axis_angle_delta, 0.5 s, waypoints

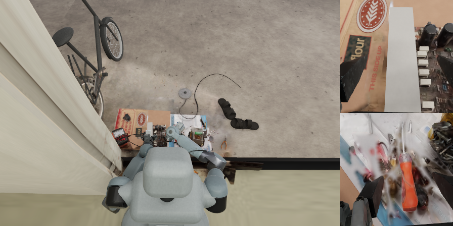R 557 -103 82, 40 -25 -88, -59 -80 -4, 67. L 534 157 119, 77 6 -64, 8 -100 1, 86. Camera -119 9 1451, 54 -1 -84, 2 -100 3

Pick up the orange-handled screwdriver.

right position: 0.5 -0.4 -2.5; rotation: -0.35 -0.53 0.77 0.1; gripper: 5.8
left position: 0.0 -0.1 0.0; rotation: 0.63 -0.32 -0.71 0.1; gripper: 8.5
